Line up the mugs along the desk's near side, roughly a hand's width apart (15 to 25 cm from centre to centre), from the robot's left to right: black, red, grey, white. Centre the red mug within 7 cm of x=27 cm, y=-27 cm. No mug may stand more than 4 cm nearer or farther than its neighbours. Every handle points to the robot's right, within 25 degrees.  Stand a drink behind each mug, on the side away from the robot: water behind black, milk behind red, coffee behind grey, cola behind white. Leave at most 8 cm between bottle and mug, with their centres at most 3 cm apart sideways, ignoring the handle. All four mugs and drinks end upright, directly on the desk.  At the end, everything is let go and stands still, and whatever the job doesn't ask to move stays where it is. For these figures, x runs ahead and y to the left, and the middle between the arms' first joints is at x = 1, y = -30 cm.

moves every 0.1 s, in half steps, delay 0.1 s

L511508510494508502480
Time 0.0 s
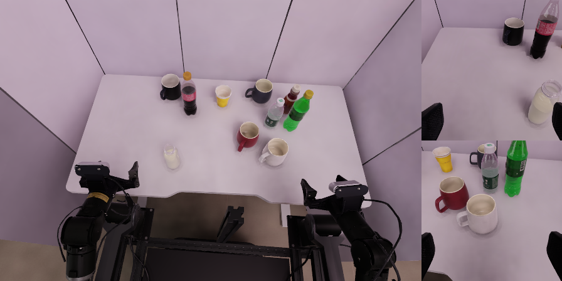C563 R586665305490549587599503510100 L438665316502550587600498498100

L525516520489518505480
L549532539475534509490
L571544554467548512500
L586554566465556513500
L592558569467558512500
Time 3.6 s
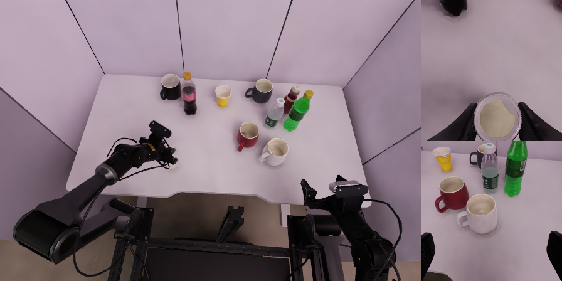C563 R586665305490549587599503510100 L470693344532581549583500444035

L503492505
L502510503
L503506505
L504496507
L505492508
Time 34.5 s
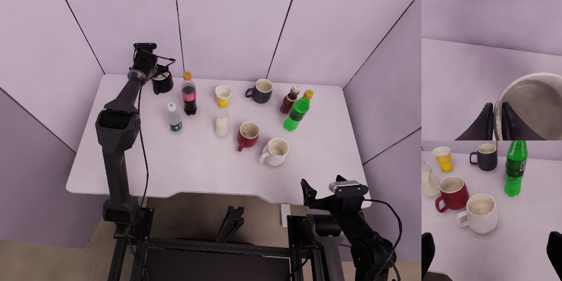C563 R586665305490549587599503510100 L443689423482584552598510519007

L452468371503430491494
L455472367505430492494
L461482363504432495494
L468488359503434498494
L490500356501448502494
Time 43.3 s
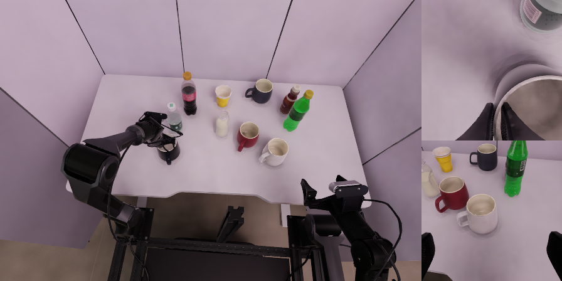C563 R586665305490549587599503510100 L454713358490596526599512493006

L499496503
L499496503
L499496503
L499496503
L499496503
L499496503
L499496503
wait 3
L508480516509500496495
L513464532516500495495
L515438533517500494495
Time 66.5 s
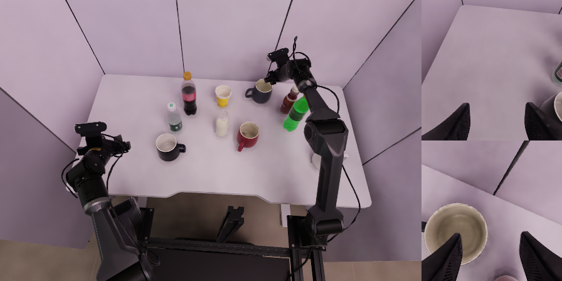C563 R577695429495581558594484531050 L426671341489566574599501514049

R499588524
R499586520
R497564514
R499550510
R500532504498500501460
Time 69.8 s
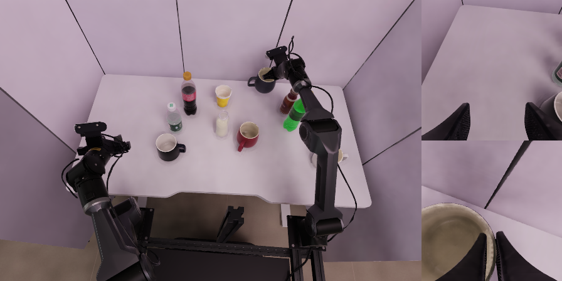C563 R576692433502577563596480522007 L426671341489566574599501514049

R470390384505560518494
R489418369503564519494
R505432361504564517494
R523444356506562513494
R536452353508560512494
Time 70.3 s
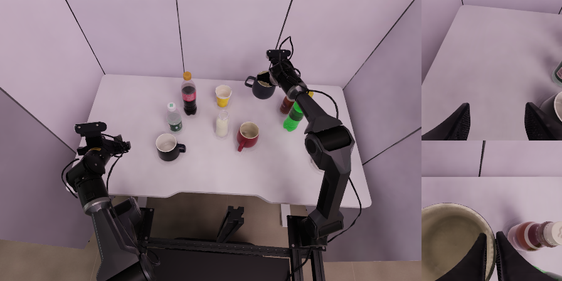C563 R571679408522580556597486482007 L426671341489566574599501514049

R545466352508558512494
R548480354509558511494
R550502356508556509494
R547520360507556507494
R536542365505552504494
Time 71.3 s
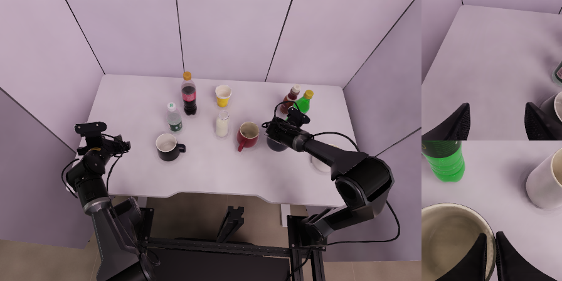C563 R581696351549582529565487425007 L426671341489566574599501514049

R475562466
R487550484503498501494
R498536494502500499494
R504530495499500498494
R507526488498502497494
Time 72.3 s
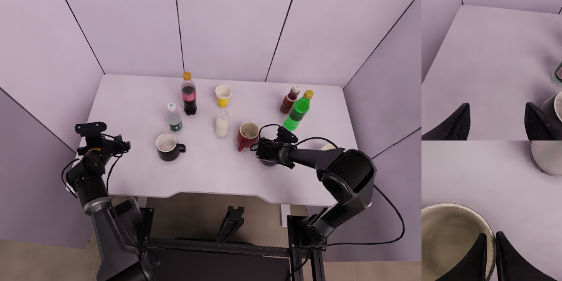C563 R577711344549583528565487425007 L426671341489566574599501514049

R507512488
R507512488
R507510488
R508510487
R508510487
R507510488
R507510488
R507510488
R507510488
R507510488496500498540
R507510488496500498540
R508508490496500498534
R506502494496502498514
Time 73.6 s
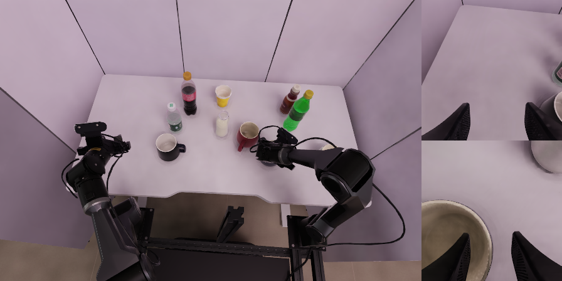C563 R577712343549583527565486425041 L426671341489566574599501514049

R506498494
R507498496
R507496496
R507496496
R503472493
R499446491
R493426490496496498500
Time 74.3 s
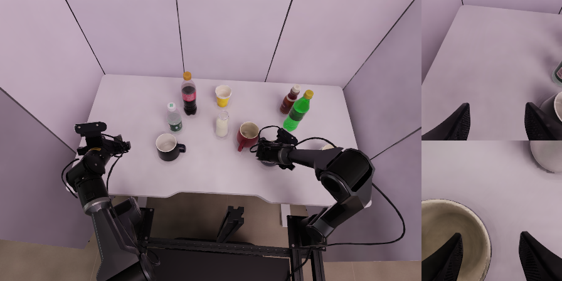C563 R577712342549583526565486425049 L426671341489566574599501514049

R491416489494492499500
R491432494480474499500
R496448498468458499500
R500464507457440499500
R506470513452430500500
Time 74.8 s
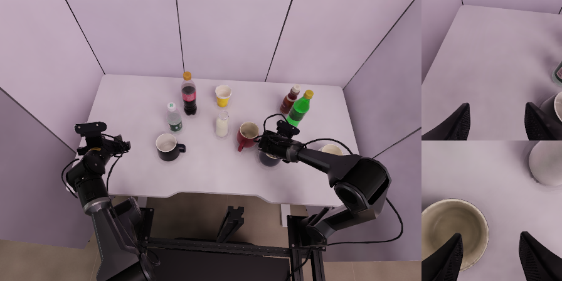C563 R575700343545586525576479438049 L426671341489566574599501514049

R508474519454424503500
R507478522458420508500
R505482526465418513500
R501484528470416517500
R497482533479418519500
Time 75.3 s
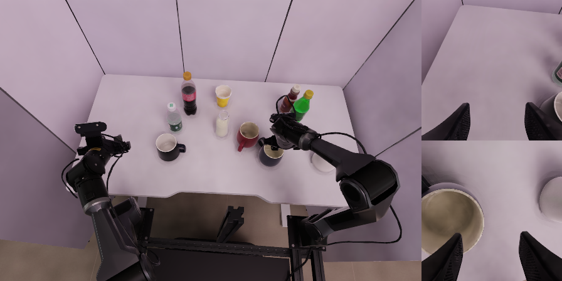C563 R577698347530594517595470492049 L426671341489566574599501514049

R495480537485420521500
R496480534491434520500
R496480531496448517500
R496486512499470510500
R495492496498484504500
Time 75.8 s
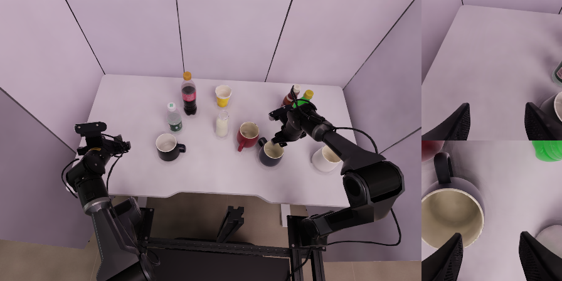C563 R578696353512598515591483538049 L426671341489566574599501514049

R495494492498494501500
R496494493
R496494493
R496494493
R496494493
R497494492
R497494492
R496494493
R497494495
R497494495
R497494495
R497494495
R498494494
R497494495
R498496497
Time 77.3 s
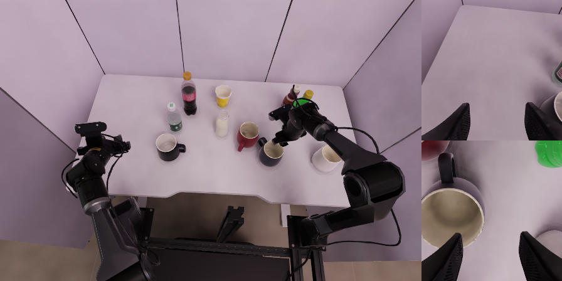C563 R578696353511598516589484542049 L426671341489566574599501514049

R498498497
R498498497
R498498497
R498498497
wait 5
R501514502
R500528504
R500554507
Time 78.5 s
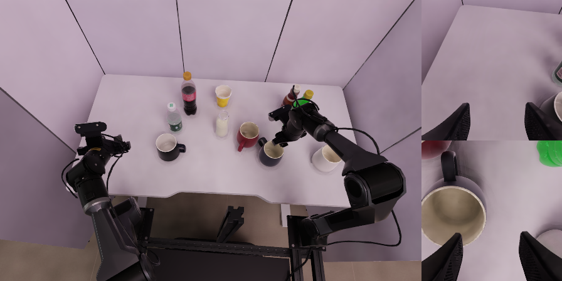C563 R578696352510598515589484542049 L426671341489566574599501514049

R500578512
R501584513
R501578513
R504560514
R506546513
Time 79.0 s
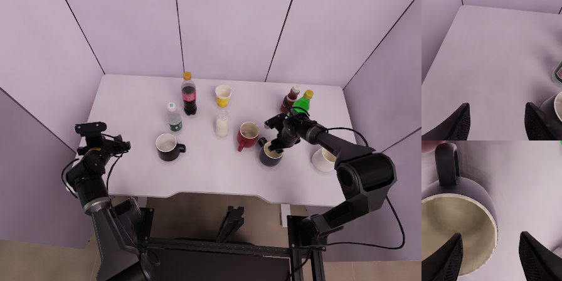C563 R577710352509599514589485544049 L426671341489566574599501514049

R507528510503502498460
R505514508503502498460
R505508508502502499465
R504506507502502499484
R503506505
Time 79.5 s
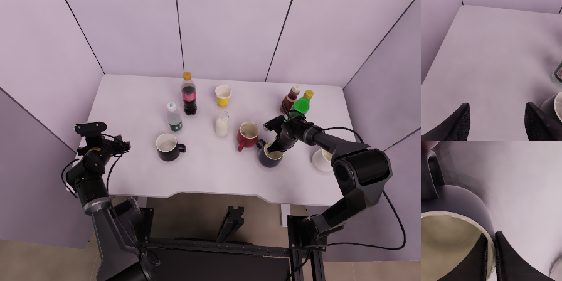C563 R577714353510598515589485543005 L426671341489566574599501514049

R503506505
R503506505
R503506505
R503506505
R503506505
R503506505
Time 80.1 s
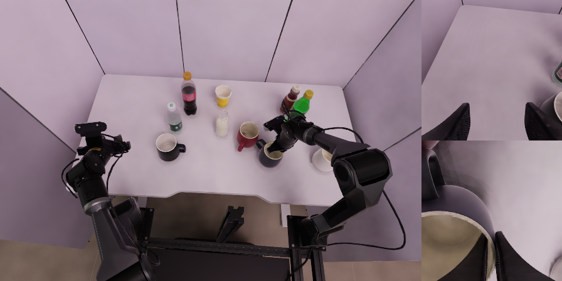C563 R577714353510598515589484543005 L426671341489566574599501514049

R502506503
R502506503
R501504502
R501506502
R501506502
R501506502
R501506502
R501504502
R501504502
R498488516507500503496
R496470527512500504496
R503446519512502504496
R511420510512502504496
R512420500510520505496
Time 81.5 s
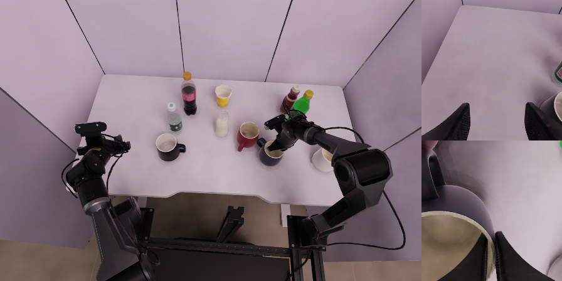C563 R578712354510598517589483542005 L426671341489566574599501514049

R509432492506536506496
R499454484503564508496
R492462481502584511496
R484466479505596511496
R480470480505600511496
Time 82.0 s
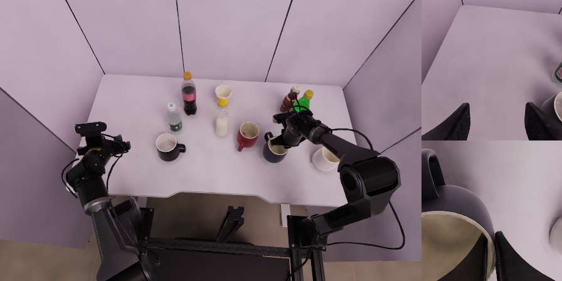C563 R580705351515598513598484508005 L426671341489566574599501514049

R474474479505602511496
R471478478503604512496
R469480475502604511496
R468482473500604512496
R468484473500604512496
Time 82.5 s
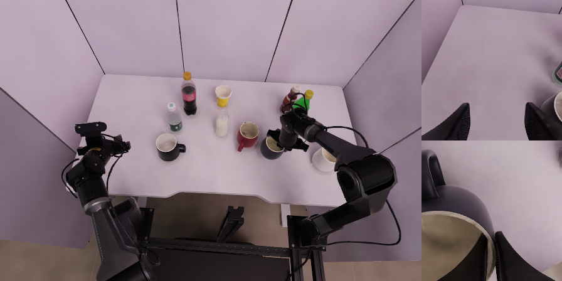C563 R577703346517598503580488442005 L426671341489566574599501514049

R466488474500604512496
R469492477499604510496
R469494477499604510496
R474496481500590507496
R477498486497578507496
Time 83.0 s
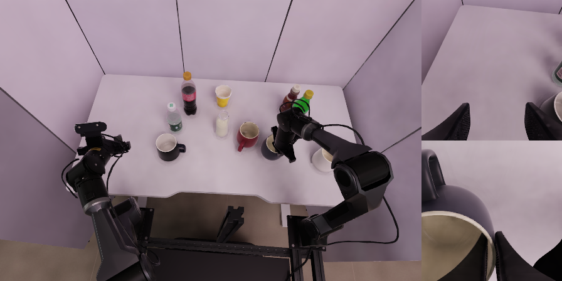C563 R572705342511599493523490403005 L426671341489566574599501514049

R485514491496552505496
R488528493498532504496
R494530494498516504496
R496528493499508503496
R497522488497504502496
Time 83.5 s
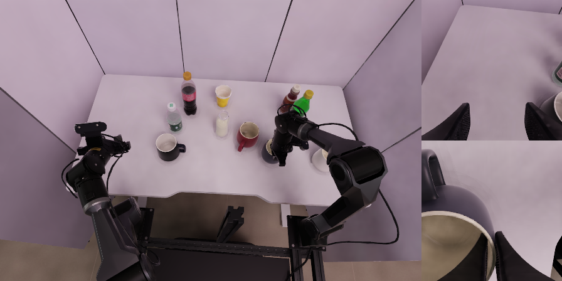C563 R570711340508599487494488401005 L426671341489566574599501514049

R499520484494502502496
R497508488
R496502491
R496502491
R496502491
R496502491
R498502489
R499502491
R497502492
R497502492
R499502491
R497502492
R497502492
R497502492
R497502492498502501540
R497502492498502501540
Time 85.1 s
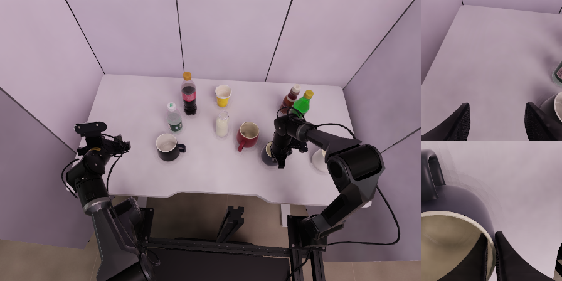C563 R571714339508599486493487401010 L426671341489566574599501514049

R497500492498500501535
R498496497498500501516
R499494498
R499494498
R500492500
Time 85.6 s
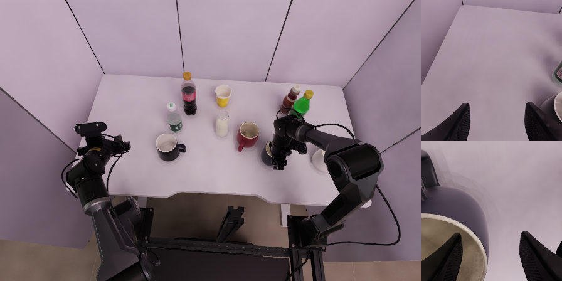C563 R570715338508599485492485401050 L426671341489566574599501514049

R500492500
R498466501
R499440503503500501500
R494412513514496503500
R486394523528494506500
R462406563534486504500
R441424596533478500500
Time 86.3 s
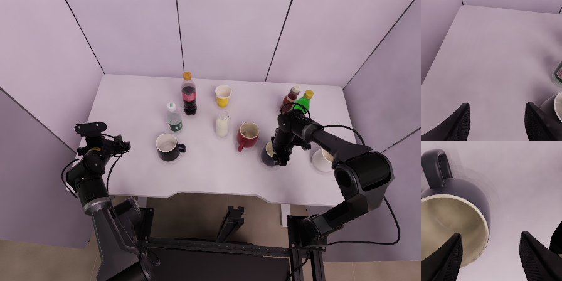C563 R569704341505600492494492400050 L426671341489566574599501514049

R422446627533474495500
R416462638531474492500
R411474639531474489500
R410478637533476488500
R426480610528480489500
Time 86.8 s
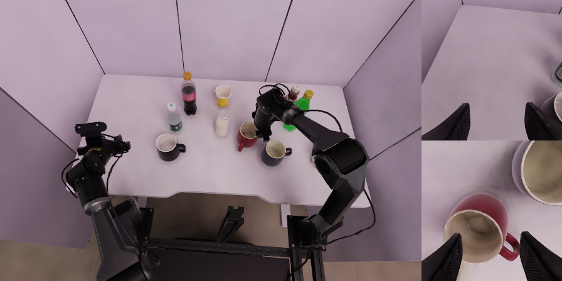C563 R552697367507599514511514402050 L426671341489566574599501514049

R440478587525484491500
R474476548514492496500
R499474520507500500500
R508476505
R508478502
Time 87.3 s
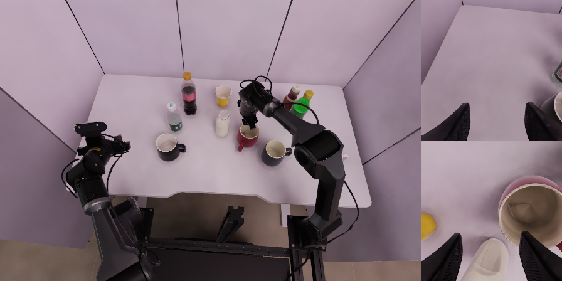C563 R543698379509596525520523405050 L426671341489566574599501514049

R506478501
R506478501
R506478501
R506478501
R504478500
R503476501
R503480501
R503482501
R501480502
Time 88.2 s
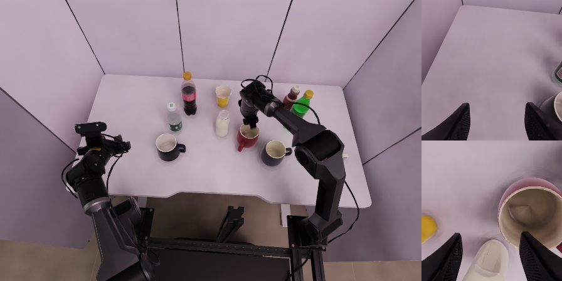C563 R543697379509596525519523405050 L426671341489566574599501514049

R501480502
R501480502
R501480502
R502480503
R502484503
R502486503
R501486502
R501486502
R501486502
R501488502
R501488502
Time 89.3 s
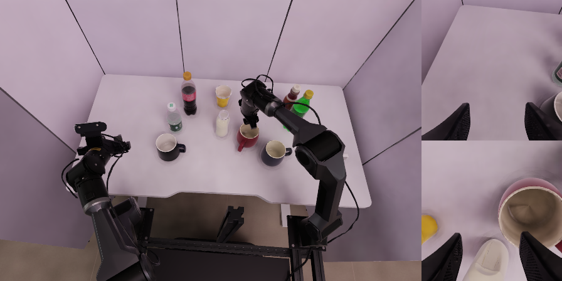C563 R543696379509596525519523405050 L426671341489566574599501514049

R501490502
R501492502
R501492502
R501492502
R501494502
R501496502
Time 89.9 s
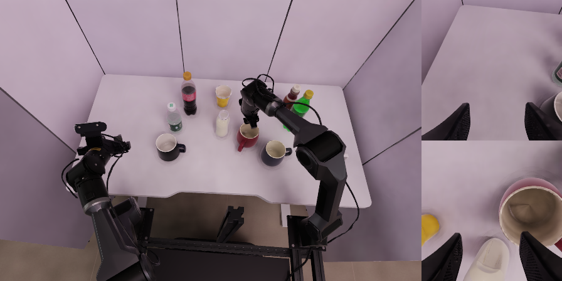C563 R543695379509596526519524405050 L426671341489566574599501514049

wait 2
R502512503498500497500
R508528505495502496500
R510558505490502492500
R512586507486504490500
R509592506490502492500
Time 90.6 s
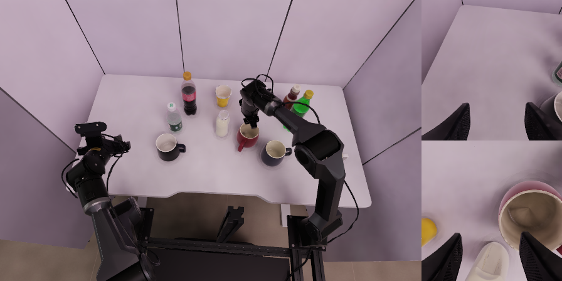C563 R545699380511597523519521404050 L426671341489566574599501514049

R504586507495502496500
R502568506
R502556503
R503540501497500499460
R502526499497500499460
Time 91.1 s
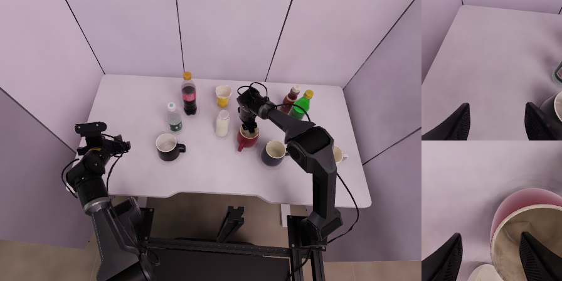C563 R545711381514597520518517403043 L426671341489566574599501514049

R501518497497500499464
R501516497499498498483
R501516497
R501516497
R501516497
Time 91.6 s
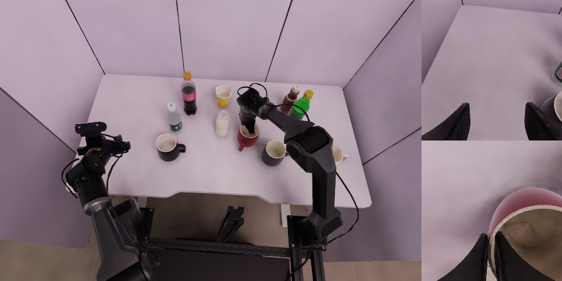C563 R546712381514597520518517403005 L426671341489566574599501514049

R500516496
R500514496
R501516497
R500516496
R500514496
R501516497
R501516497
R500514496
R500516496
R501516497
R501516497
R501514497
R500514496
R497492507503498501496
R494466516509498503496
R494434513509494503496
R493404512511492502496
R483404496507468500496
R471418481505448497496
R449438459502422496496
R429450441501406494496
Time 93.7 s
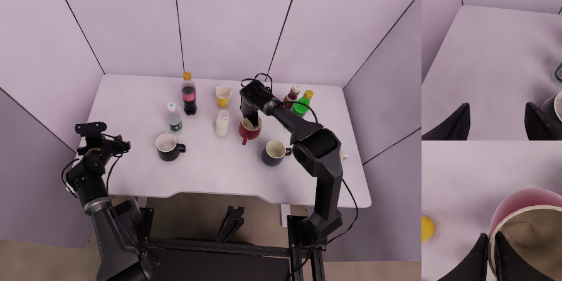C563 R544698382510596526533522408005 L426671341489566574599501514049

R418462432502398496496
R412468431503396498496
R408476436506396498496
R406482437507394500496
R406494437509394499496
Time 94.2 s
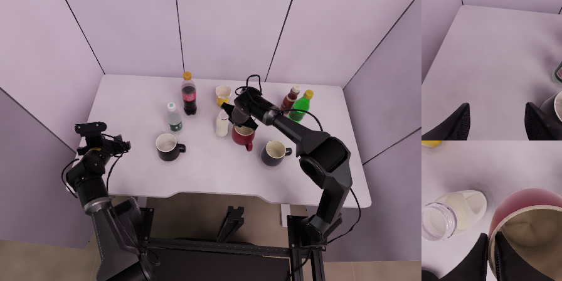C563 R529693368495596526584518450005 L426671341489566574599501514049

R408500436510394501496
R414510437508396502496
R416516437508396502496
R427524442508402502496
R434532450508408502496
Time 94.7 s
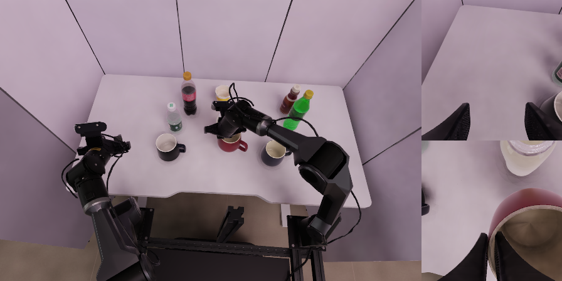C563 R514695355480596518597517518005 L426671341489566574599501514049

R452546467506432501496
R466554481504454502496
R480550491504476502496
R485544495502488503496
R491534497500494504496
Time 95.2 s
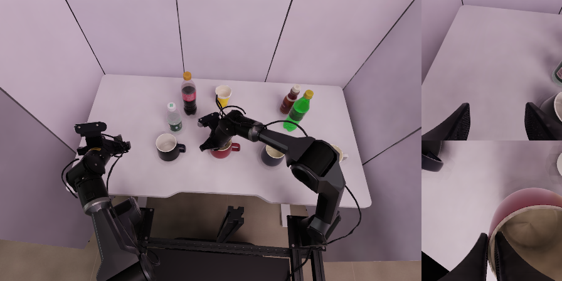C563 R509706349476597510584515553005 L426671341489566574599501514049

R492530495499496503496
R496528491497498499496
R500528488496498498496
R497518492
R493508497
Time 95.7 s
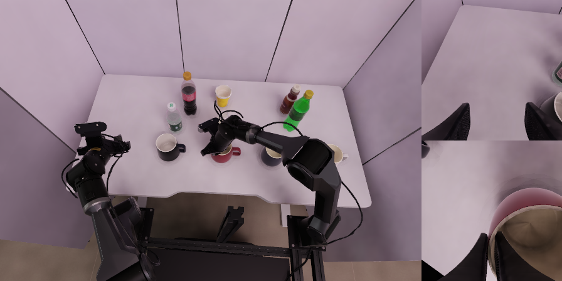C563 R510712347479598507583514553005 L426671341489566574599501514049

R490502499
R490502499
R492502498
R492502498
R490502499
R492502498
R492502498
R492502498
R490502499
R490502499
R492502498
R492502498500500504540
R492502498502500503540
R492502498502500503535
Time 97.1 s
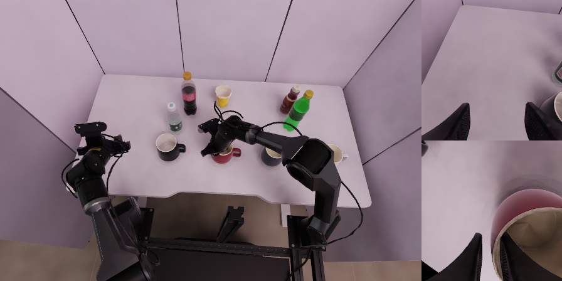C563 R510712347479597507583515553024 L426671341489566574599501514049

R495504496499498503516
R497504495
R497504495
R497504495
R497504495
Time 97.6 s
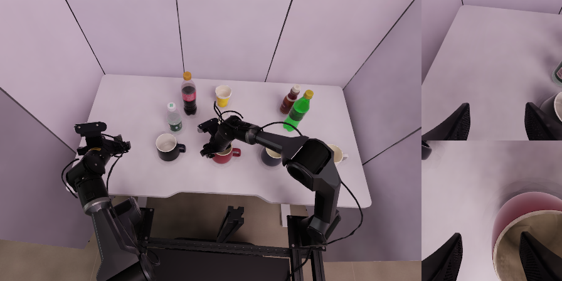C563 R509712347478597507583515554050 L426671341489566574599501514049

R498478494
R500450493
R501416502508502502500
R501392513517504504500
R488386551537508509500
R475388586556510513500
